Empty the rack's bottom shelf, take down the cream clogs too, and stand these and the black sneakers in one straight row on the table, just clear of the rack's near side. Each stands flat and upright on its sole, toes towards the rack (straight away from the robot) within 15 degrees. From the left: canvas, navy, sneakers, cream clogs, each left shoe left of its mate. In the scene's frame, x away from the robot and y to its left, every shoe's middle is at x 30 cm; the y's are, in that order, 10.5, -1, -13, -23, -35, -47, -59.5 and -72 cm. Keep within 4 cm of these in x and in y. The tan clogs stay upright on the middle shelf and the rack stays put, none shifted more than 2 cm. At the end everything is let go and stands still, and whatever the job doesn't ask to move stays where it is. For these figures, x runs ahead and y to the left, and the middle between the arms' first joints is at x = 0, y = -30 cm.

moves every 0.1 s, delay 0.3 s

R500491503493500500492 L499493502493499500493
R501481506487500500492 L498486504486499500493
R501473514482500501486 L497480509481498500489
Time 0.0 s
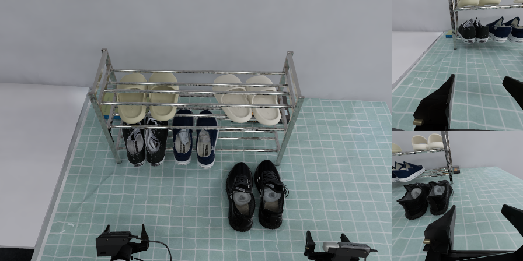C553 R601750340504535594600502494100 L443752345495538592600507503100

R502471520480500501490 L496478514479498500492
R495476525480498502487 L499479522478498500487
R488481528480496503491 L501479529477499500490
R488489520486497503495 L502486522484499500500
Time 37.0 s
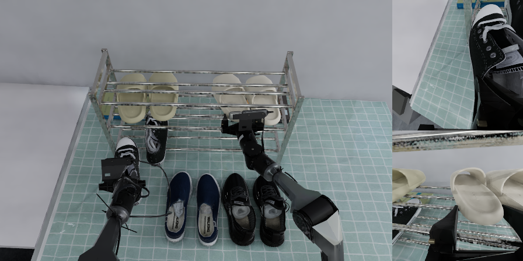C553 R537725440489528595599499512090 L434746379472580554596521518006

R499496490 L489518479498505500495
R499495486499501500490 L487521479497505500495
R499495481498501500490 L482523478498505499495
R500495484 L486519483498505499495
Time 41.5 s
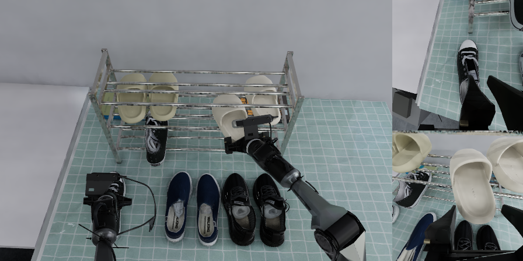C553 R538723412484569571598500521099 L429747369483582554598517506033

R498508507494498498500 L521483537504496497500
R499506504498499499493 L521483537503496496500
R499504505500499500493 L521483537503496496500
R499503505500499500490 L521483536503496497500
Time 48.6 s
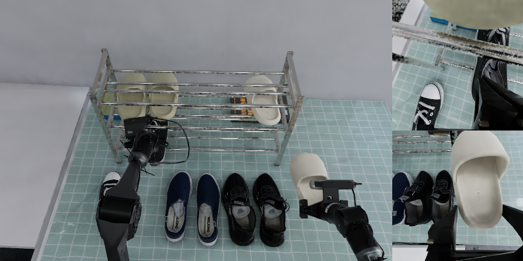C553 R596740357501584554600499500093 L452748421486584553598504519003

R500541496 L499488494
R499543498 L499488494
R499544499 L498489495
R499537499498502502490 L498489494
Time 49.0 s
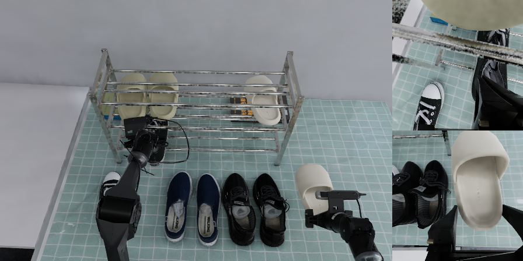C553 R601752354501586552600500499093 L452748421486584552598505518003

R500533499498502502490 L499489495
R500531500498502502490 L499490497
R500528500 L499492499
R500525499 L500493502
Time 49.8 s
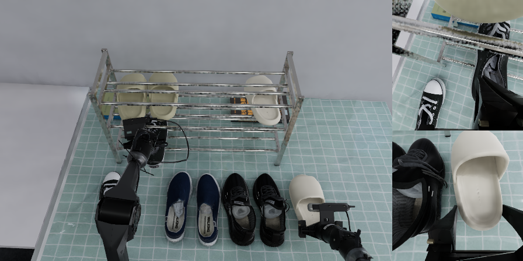C553 R601771353500585552600500500093 L452747418486586549598505519003

R499516496497502502490 L500495504
R500516496497502501490 L500495503
R501516496497502501490 L501495503
R500514496498502501490 L501496503
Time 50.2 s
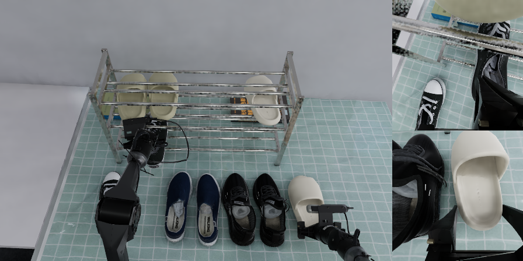C553 R601774354499585553600500501093 L452747418486586549598505519003

R500511496498502502514 L500497503
R500509496498502502508 L501497503
R499508495497501502506 L500498503
R499509493496501502500 L500498502
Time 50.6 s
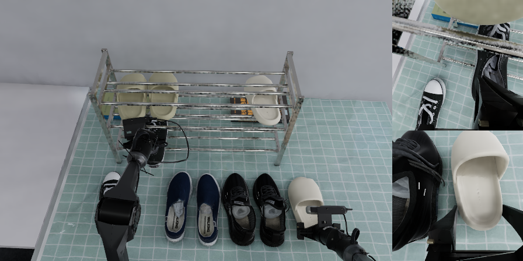C553 R601776354500585553600500500093 L452746418486586550598505519003

R499510492495501502500 L500498501
R499509493496501502500
R499507494497501501500
R499504496
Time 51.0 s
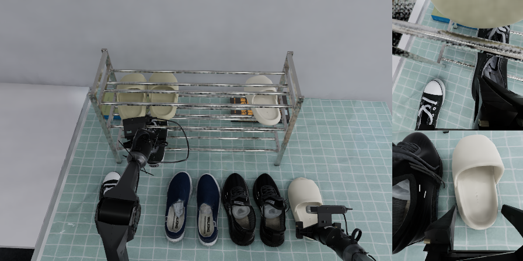C553 R601776355500584554600500499099 L452746419486585551598505519003

R499502498
hold
hold
hold
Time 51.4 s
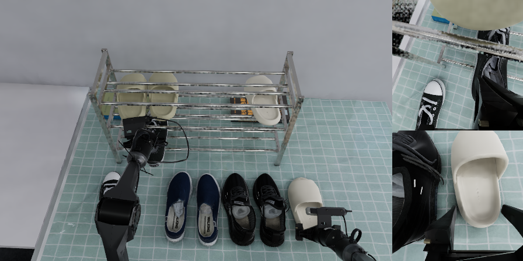C553 R601778353500586552600501498099 L452746419486585551598505519003

hold
hold
hold
hold
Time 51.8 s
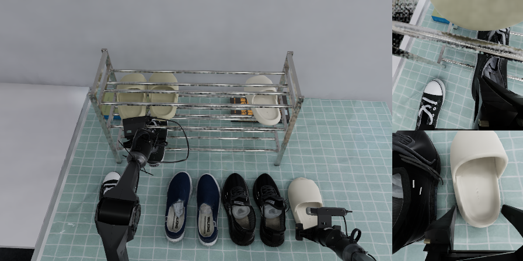C553 R601778353500586551600502497099 L452746419486585551598505519003

R500487500 L500501490
R500475500 L501501480
R501462501 L502502471
R502455503 L503504468
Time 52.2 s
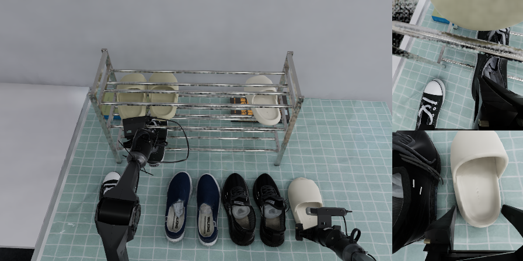C553 R601778353500586551600502498099 L452745419486585551598504519003

R501454502 L503505468
R498454506503500500500 L503505467
R495454509506500500500 L503505466
R493454512508500500500 L503505464
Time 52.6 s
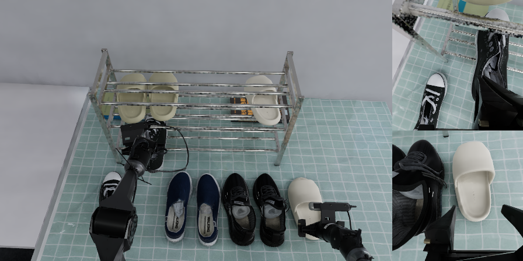C553 R601768353500586551600502498099 L452744410486584552598504520003

R495467509506500500500 L503505475
R493468514508500500500 L502506475
R490466519510500500500 L502506471
R487460524513500500500 L502507464
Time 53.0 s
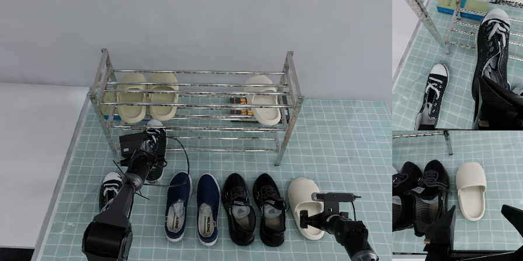C553 R599754356500584555600501499099 L452744400486584552598504520003

R491470518510501500500 L502507474
R488473520510501500500 L501508474
R483473525511502500500 L500508470
R478468531513502500500 L500509463
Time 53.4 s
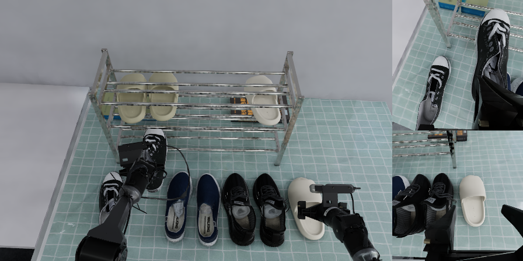C553 R596745361500579562600501499099 L453743391487584553598503519003

R485475524511502500500 L500509473497501501498
R483478525510503500500 L495513473497501501498
R479479527510503500500 L492517470496501502498
R473476532512504501500 L490520466496502502498
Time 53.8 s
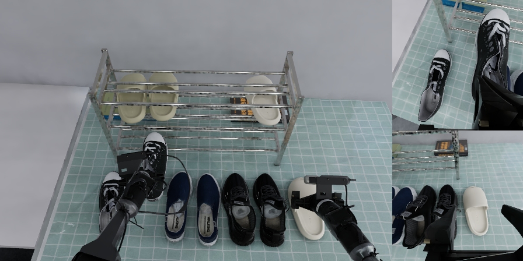C553 R590738368501572569600500498099 L454743382487583554598502519003

R482480523509503501500 L493517476497502502498
R482482523508504500500 L491518478498503501498
R479482526508504499500 L489520477498504501498
R474481530509505500500 L486523474498504501498
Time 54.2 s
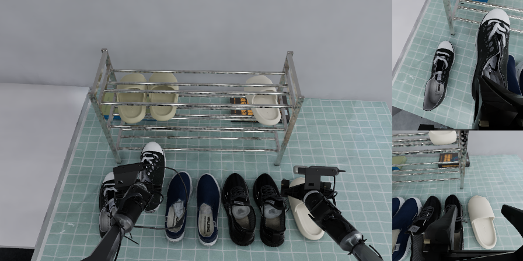C553 R583733377504566575600500495099 L451746373488584553598503518003

R483484522508504500500 L491520480497503501498
R484484522508505500500 L492521481497503501498
R482484526509505499500 L491523480497503501498
R477482532510506499500 L489526477497504500498
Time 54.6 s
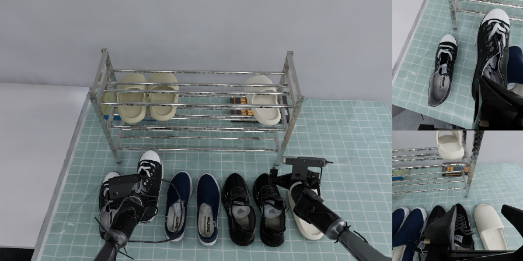C553 R575729385507559580600499492099 L448750366489583555599503515003

R485485523508504499500 L492521482497502500498
R488485525508504499500 L494522485497502500498
R488485530509505499500 L495523486498502500498
R485484537511506499500 L493525485498503500498
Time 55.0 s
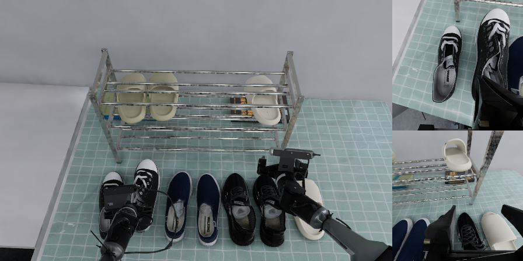C553 R568726394510553584599499489099 L444755360489583555599504513003

R490486527509504499500 L496520488498502500498
R494487526509504498500 L499519491497502499498
R496488526509504498500 L501517495
R497489527509504499500 L501517496
